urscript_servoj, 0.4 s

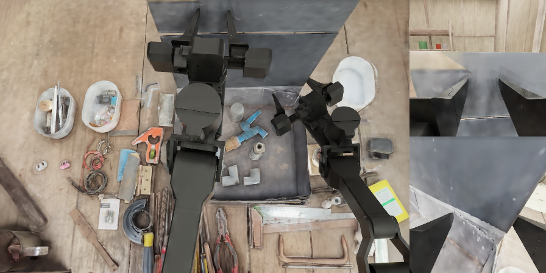R joints 3 136 89 34 -24 -13, 635 -81 116, 87 45 -20, 48 -86 14, 86. L joints -9 114 113 9 -4 1, 609 107 442, 99 -8 13, -8 -100 -1, 45. Camera 272 95 895, 29 5 -96, 1 -100 -5
servoj([0.0602, 2.3669, 1.5474, 0.5995, -0.4105, -0.2302]) # right
rq_move(0) # right
servoj([-0.1579, 1.9956, 1.9652, 0.1567, -0.0711, 0.0146]) # left
rq_move(123) # left

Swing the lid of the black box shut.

servoj([0.0277, 2.2638, 1.4052, 0.6235, -0.4211, -0.2581]) # right
servoj([-0.1669, 1.9218, 1.8722, 0.1562, -0.0804, 0.0120]) # left
rq_move(121) # left
